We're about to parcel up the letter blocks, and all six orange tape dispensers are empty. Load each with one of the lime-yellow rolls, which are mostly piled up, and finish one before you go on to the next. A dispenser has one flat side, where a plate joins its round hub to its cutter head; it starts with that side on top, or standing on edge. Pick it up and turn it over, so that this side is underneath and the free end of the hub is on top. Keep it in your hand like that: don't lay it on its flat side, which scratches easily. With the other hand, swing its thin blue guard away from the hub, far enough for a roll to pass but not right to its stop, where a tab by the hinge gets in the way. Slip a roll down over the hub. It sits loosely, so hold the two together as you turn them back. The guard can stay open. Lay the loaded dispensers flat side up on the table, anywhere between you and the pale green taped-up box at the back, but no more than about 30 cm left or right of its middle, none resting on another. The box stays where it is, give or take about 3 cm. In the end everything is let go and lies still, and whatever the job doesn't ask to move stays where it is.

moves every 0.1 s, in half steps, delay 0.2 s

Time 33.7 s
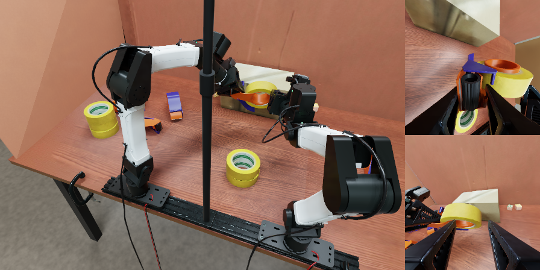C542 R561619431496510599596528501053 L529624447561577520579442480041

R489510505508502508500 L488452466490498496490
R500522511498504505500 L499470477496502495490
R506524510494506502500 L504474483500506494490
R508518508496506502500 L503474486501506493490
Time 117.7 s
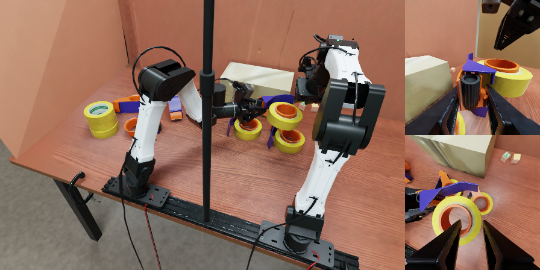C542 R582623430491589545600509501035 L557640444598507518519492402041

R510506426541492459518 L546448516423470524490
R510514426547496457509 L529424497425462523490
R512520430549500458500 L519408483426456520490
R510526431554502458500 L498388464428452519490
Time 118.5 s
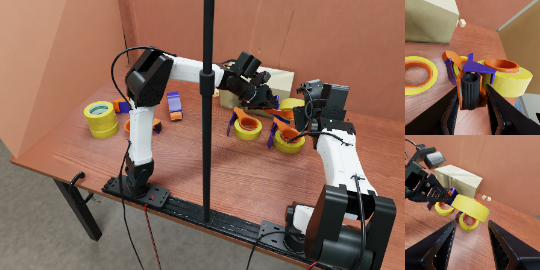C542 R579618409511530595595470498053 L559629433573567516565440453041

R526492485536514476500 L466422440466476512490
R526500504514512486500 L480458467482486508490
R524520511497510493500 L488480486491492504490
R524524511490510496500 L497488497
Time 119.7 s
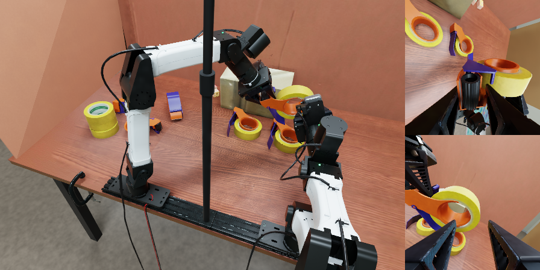C542 R581613405517497598589458483053 L553615421563577509577439481041

R506506500
hold
hold
hold
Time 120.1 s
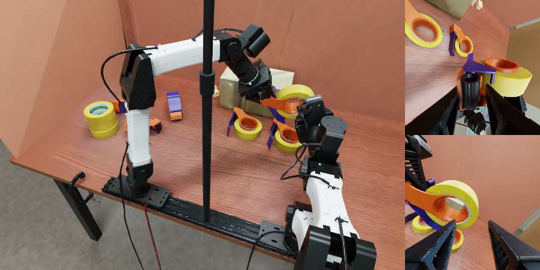C542 R582614405519498598589457482053 L552615421563577509577439480041

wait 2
R501494508501502502500
R505490517500504504500
R507492536499504507500
R503480549502502506500
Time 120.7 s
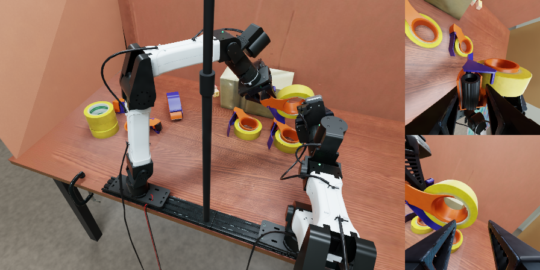C542 R583616407521500598588457481053 L553615421563577509577439480041

R499472559506498504500
R498466564508496503500
R498472553506496504500
R499478539503498503500
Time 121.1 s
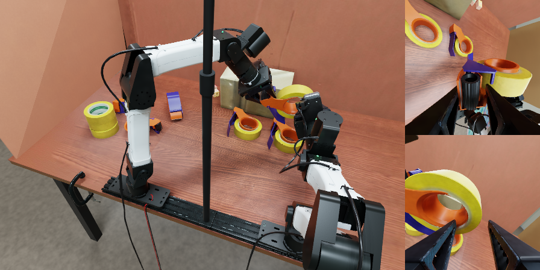C542 R584618416521502598589458482053 L552615422562577511578440480041

R499478524504500500460 L505500485495506498490
R498476516504500500460 L505498481494508496490
R509476505504504498462 L506500478492508497490
R512476497504506494463 L505500476492508497490
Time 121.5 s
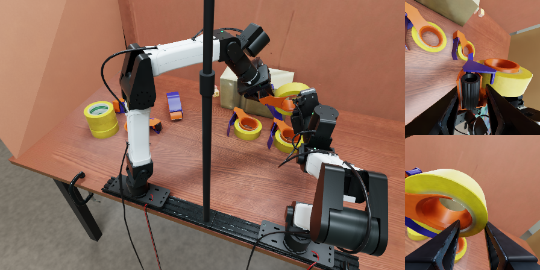C542 R582618419517502598591462485038 L552615424562577515578441481041

R510476498503506492463 L506500478492508497490
R511476500502504490464 L506500478492508497490
R509480501502504490490 L504502479493506499518
R508480503502504490490 L503502481493506499518
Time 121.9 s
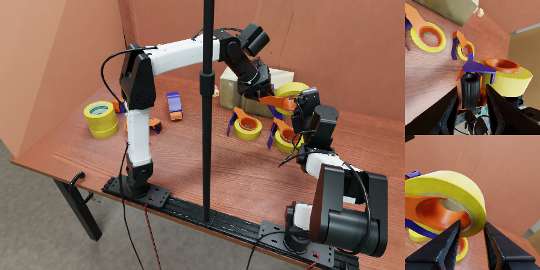C542 R583618418518502598592463484036 L552615423562577513578440480041

R508482503502504490490 L504502483496504500515
R502482504502502490468 L500502506
R498484505501500491469 L498502512505494502500
R495486504501498491469 L498502512505494502500
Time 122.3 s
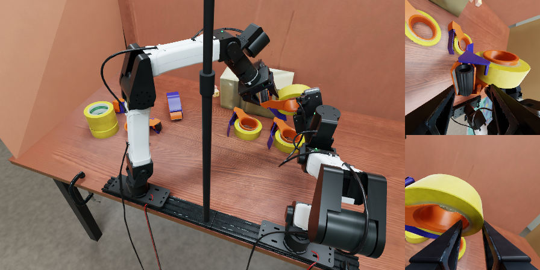C542 R585617418521501598591462481031 L553615420564577506576438480058

R495490504 L495498515504496500500
R494496502 L491496519
R494500502 L478474516
R494500502 L467454514504498498500
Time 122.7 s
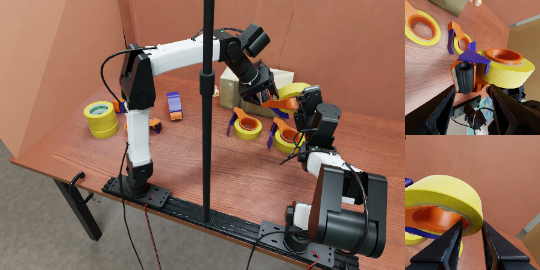C542 R585615418521500598589459481031 L553615419564577507576438479058

R499500507496498506490 L454438515506496498500
R502482510500502515475 L440448527508490503500
R508488518487504527476 L450496541508486514500
R514498529472508536476 L466528553506484519500
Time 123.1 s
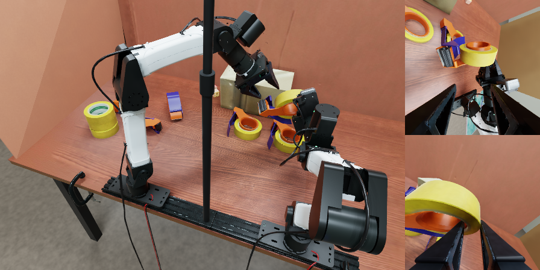C542 R584621419520510597588455486025 L548600413571571502569432476058

R520518522456514545490 L477548559507482523500
R522532512448518548490 L482550562507480523500
R521538498445524549490 L485550558509480522500
R520542490443528550490 L488550553509482522500
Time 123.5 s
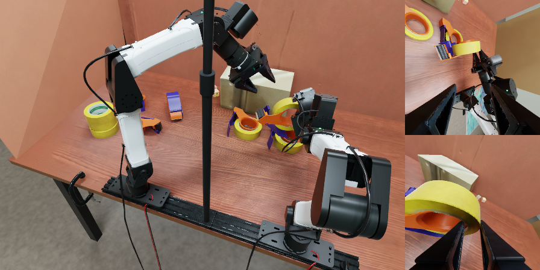C542 R585636420517556581595469501025 L545597412571570501568431476058

R523540477441534546490 L488550555509482522500
R523540471439536545490 L486550556509482522500
R517540463437538542490 L486550556509482522500
R515540459435540540490 L486550556509482522500
